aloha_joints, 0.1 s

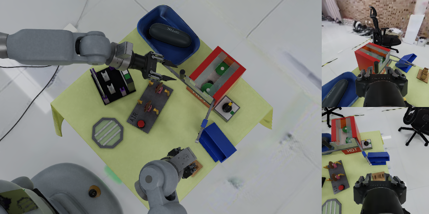R joints 29 36 -72 115 151 -17 73, 504 -215 218, 42 -6 -90, -16 -99 -1, 42. L joints -3 -45 55 -82 -72 22 10, 672 26 201, 55 -65 -53, -77 -64 -1, 43. Camera 361 -228 1448, 15 16 -98, 72 -69 0
[-0.046, -0.792, 0.961, -1.439, -1.252, 0.388, 0.171, 0.42, 0.512, 0.630, -1.249, 2.009, 2.639, -0.293, 1.282, 0.41]

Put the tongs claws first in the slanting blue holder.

[-0.046, -0.794, 0.961, -1.439, -1.252, 0.386, 0.173, 0.43, 0.512, 0.629, -1.250, 2.009, 2.639, -0.292, 1.281, 0.41]
